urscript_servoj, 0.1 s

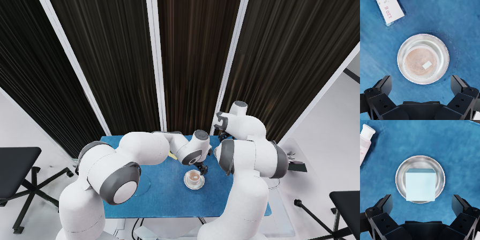R joints -10 23 -5 -108 3 131 -78, 609 -401 156, -1 1 -100, 29 -96 -1, 85. L joints -21 18 -26 -121 12 137 -57, 402 -165 145, 1 0 -100, -67 -74 -1, 85. Camera -112 -38 1089, 70 -3 -71, -2 -100 3
servoj([-0.1732, 0.3975, -0.0791, -1.8929, 0.0437, 2.2788, -1.3539]) # right
rq_move(0) # right
servoj([-0.3672, 0.3112, -0.4500, -2.1088, 0.2079, 2.3862, -1.0015]) # left
rq_move(0) # left

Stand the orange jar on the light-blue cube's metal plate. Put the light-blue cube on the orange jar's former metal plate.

servoj([-0.1722, 0.3785, -0.0797, -1.9156, 0.0405, 2.2845, -1.3461]) # right
rq_move(1) # right
servoj([-0.3621, 0.3206, -0.4567, -2.0946, 0.1988, 2.3715, -0.9900]) # left
